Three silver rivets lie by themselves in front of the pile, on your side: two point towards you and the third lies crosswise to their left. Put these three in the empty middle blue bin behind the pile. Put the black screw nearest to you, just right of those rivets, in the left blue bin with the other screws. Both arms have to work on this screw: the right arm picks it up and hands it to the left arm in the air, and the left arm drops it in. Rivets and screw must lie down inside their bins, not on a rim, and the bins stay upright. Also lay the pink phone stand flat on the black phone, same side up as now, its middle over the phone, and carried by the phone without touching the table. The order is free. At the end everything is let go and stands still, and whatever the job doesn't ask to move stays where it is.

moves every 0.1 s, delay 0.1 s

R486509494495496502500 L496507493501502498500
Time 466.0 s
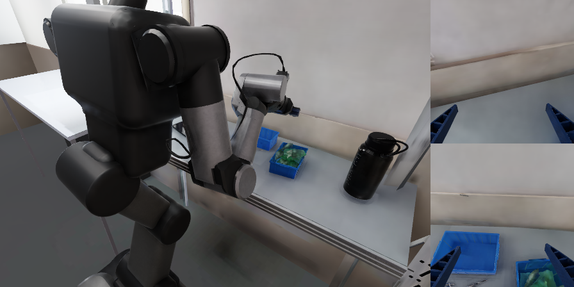C532 R561591449543556571586500449101e507587352 L478592518561555557567502426101e396590441

R473518489490493504500 L492513486502505497500
R464524484487491505500e518491480 L488521479502506496500e451492477
R458527482485489505500e523489478 L486522477502507495500e443486478
R458529480483487504500 L484527474502508497500
R457528482484488506500 L484526476502507496500
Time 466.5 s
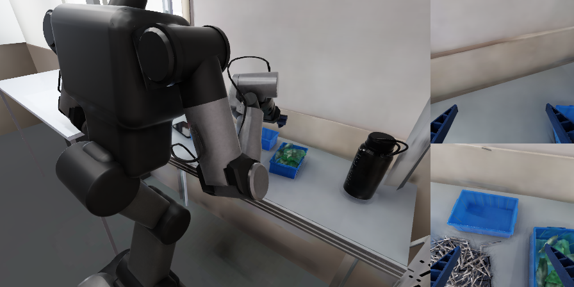C532 R542603441525575561593499464101e516582346 L474600509572546552558501418101e379586431

R459527481484488504500e560460486 L484527476501507496500
R459527480484487504500 L484527477502506496500e457473492
R465523484487488503500 L487523480502505497500e464475500
R473519488489491503500e527479512 L489521481501506498500
R486510493494496502500e518485509 L494511490500503499500
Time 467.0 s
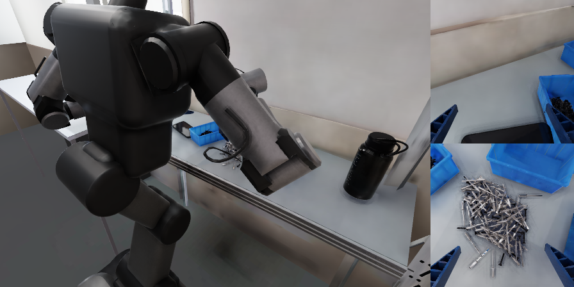C532 R522616431506590543598501482101e535570343 L468610498582536545548500412101e362576425

L497507496
hold
hold
hold
R498503494500500499483 L489502492499500492500
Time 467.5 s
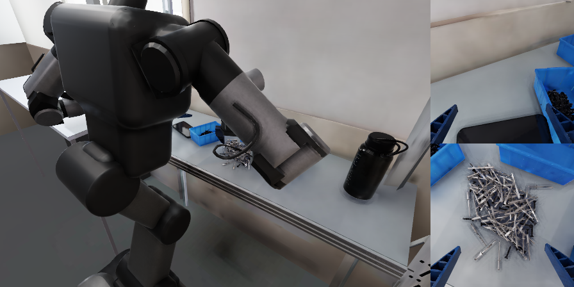C532 R521617431507591542599501483101e539566344 L467612498581537545548500412101e358572428

R496507488500501500483 L482504485498501485500
R495507490499500501490e508487492 L479514488497501493500
R495508488499501500481e511483491 L480511489497501492500
R498504492500500499482 L485504493498500491500
R494508487499500500490 L478509489498501490500
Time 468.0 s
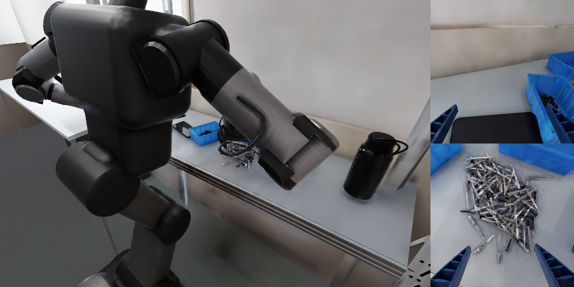C532 R520619427508590542598500482072e541563340 L459612493587521544547487413101e347558442

R494512483500501500481 L471501492495496488500
R492516479499501501482e500489482 L465505493493494492500
R493518481499502501473e500490485 L464501499492488495500
R494518484499501500481 L464501502492485500500
R495516489499501501473 L470499502492483502500
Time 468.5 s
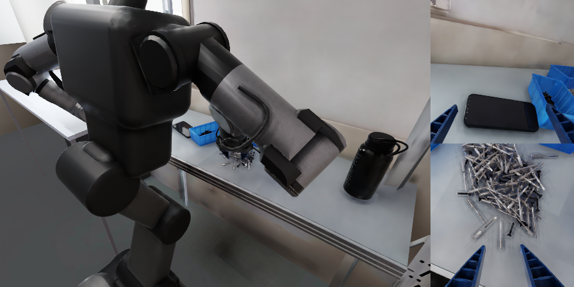C532 R518626420509590542598500480037e540560334 L443613491583512554555471422101e344552442

R498513495499501501481 L474501502492481505500
R500507498499501500490 L478503501492481507500
R499503499 L479504501493481509500
L483506499494482512500e525511415
L485506498494483514500e528512432
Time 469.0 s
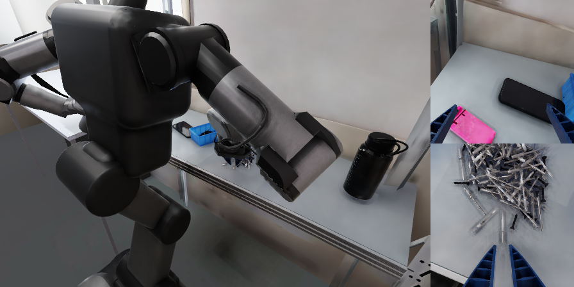C532 R517629418509591542598500479015e538561332 L431616491556533576583474450101e344551417

L486507498494484516500e516509473
L488512494492485520500e509514498
L492516490491487521500
L497517488491490519500e516527503
L504507493495495507500
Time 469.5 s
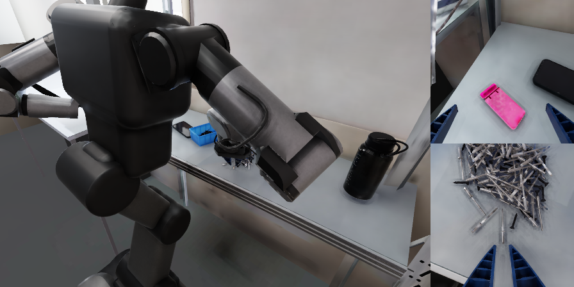C532 R517630418509591541598500479015e538561332 L425621489523554581596500472101e351558405

L503500499
hold
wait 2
R501507503 L501503503498497501492
R502514507 L503506506495494501492
R501514508 L507506508494492500489
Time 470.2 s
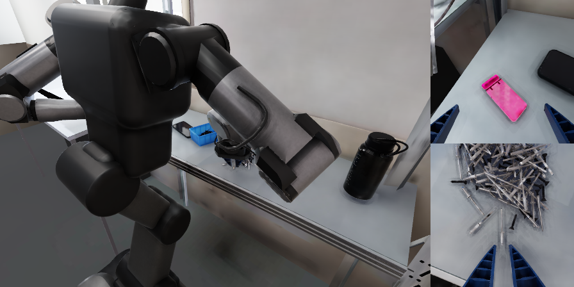C532 R517633419509591541598500478015e537562332 L425623489518558579598500478094e357565406

R501512507501501500500 L506506509493491500493
R501507505 L506507509492490500489
R499504502 L505508508493489500492
R499501501500500500485 L504507505494491500489
R499500501500500500485 L502507503494493501492e514515516
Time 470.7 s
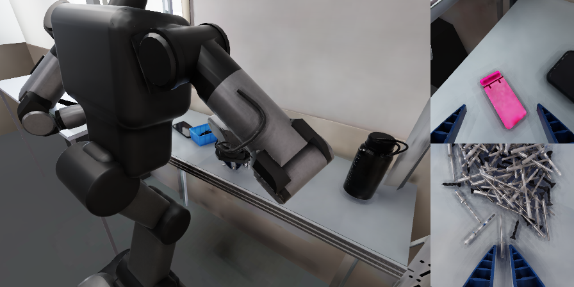C532 R517636421509590542597500478004e536565334 L427627492503569572600500496077e367576410

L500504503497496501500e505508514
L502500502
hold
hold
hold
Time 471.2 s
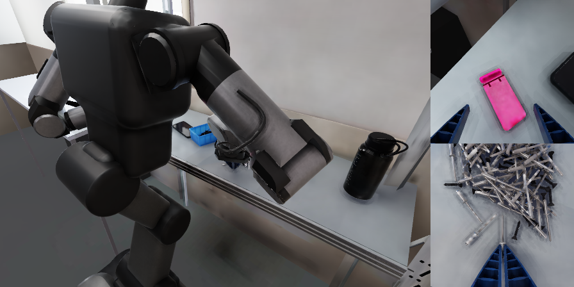C532 R517636421510590541597500478002e538564337 L428628493500571571600500499073e370579414

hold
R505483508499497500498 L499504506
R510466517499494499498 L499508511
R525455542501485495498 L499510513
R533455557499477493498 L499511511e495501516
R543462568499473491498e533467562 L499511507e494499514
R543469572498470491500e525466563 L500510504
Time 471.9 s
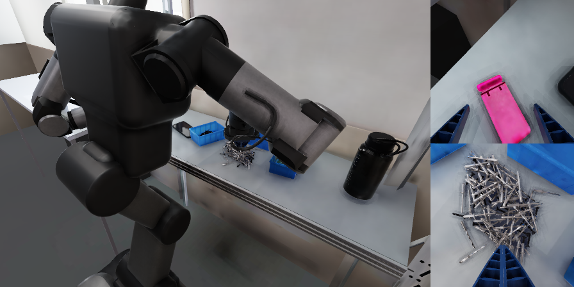C532 R528620440502593538599494511000e547557354 L427633498500571571600500500073e369580418

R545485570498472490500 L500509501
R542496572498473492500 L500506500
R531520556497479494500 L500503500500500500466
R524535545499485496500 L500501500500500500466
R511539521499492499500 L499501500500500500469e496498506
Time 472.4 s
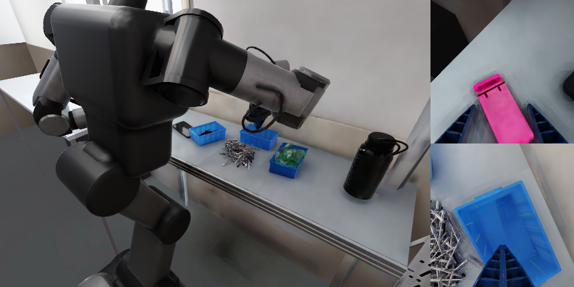C532 R547624471498594533582482555000e549550381 L427635498500571571600500499044e369580419

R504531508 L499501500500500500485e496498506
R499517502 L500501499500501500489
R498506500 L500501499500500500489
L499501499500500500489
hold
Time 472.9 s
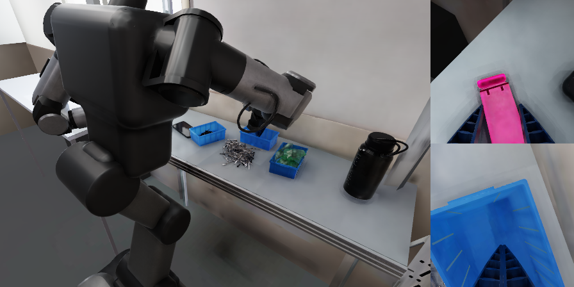C532 R548632472498595533582483555000e546553386 L427635498501570571600500499040e368580420

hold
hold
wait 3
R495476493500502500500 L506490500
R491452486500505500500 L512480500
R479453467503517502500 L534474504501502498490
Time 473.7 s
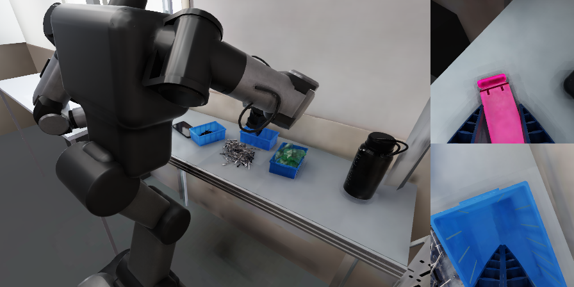C532 R546623469499595532584483552000e548552380 L429632497500571570600501499040e372582423

R466465449505528505500 L547475506501503498490
R457490433505535507514 L555482508501503498490e543521529
R456504431506541507508 L555491508501503498490e544516531
R453521429506543509507e488524454 L549501506501504499490
R452531429506544510500e475536454 L541508504501503499490
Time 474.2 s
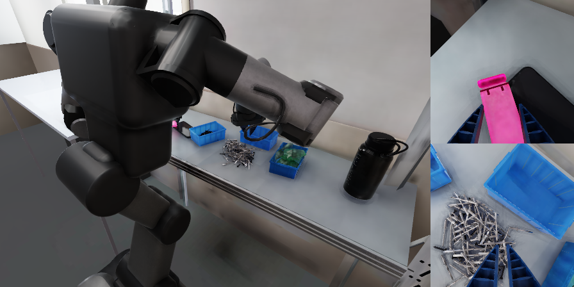C532 R530617443513591540599490489008e549556360 L453628500504571570600501494039e387589432

R462538444504536508500e466543460 L526512503
R470538463502525508500e461541468 L515512501e504500515
R485522482500512505500 L506506501e498499514
R495508492499503502500 L503499503
L502498501
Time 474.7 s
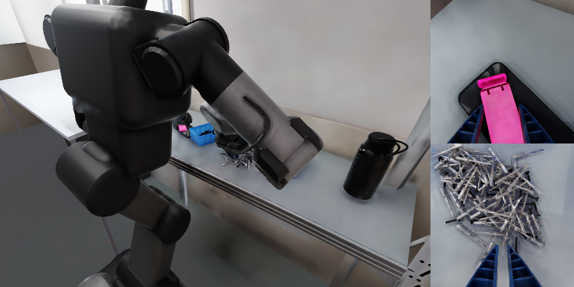C532 R519629428520591537588501452010e538569347 L460633500505571570600500493039e394590437

L501498501
L501498501
L502498501
L501499501
L501499501
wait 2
R501506500500504503500 L500498501500501500518
R502511501501509507500 L500498501500501500518
R502512501501512510500e481514488 L500493500500500500512
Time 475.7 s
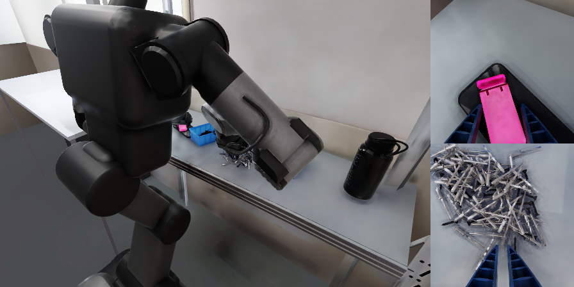C532 R519632428518591537585505447010e537570346 L460632500506571570600500492055e393590438

R501511502502513511500e477517487 L501487499e501499509
R500509501502512510500 L506478498495501493500e496498512
R500507500500509508500 L509472497491503487500
R500504501500505504500e481513497 L513471498486504480500
R500502502e477515497 L518476496481505475500
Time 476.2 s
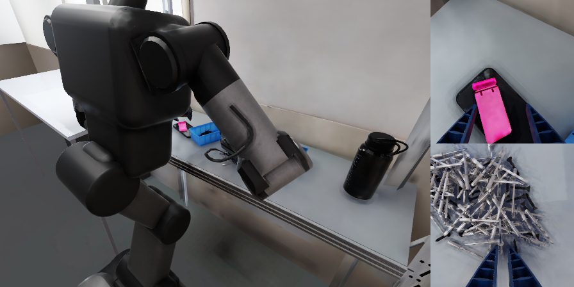C532 R520635429511592536573517434010e530574342 L463623498518577562598486489056e391589441

R497503499500501501490 L515482499482504477500
R499501499500500500490 L512488500485503480500e479492509
Re490506500 L504495501492501490500e485494508
Re490506500 L497500503
hold
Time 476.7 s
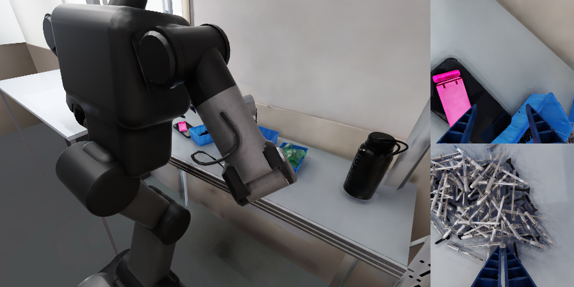C532 R520636429511592537572518433002e524578341 L470616497546579540588453491056e384587443

hold
hold
R497489497
R494477494
R500459505500490498498
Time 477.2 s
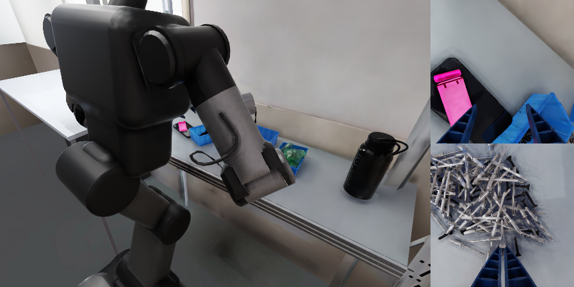C532 R518632427511593536572518433002e528574344 L470616497546579540588453491056e384587443

R508446515500479496498
R528450539502471492498
R536462556502467492498
R543477566502466492498
R544489568502464493498e520466550
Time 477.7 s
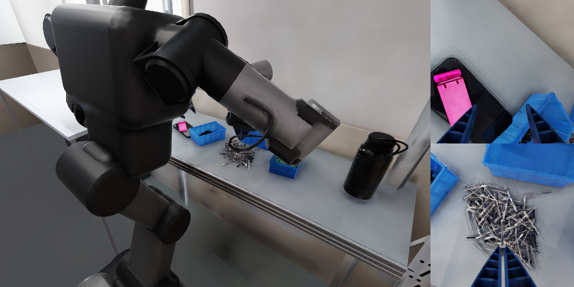C532 R529613446498593537598509482002e547558360 L470616497546579540588453491056e384587443

R540508564500466494498e510474552
R542519560500469493498
R526533545500477496498
R519542533500483497498
R508539515499492499498
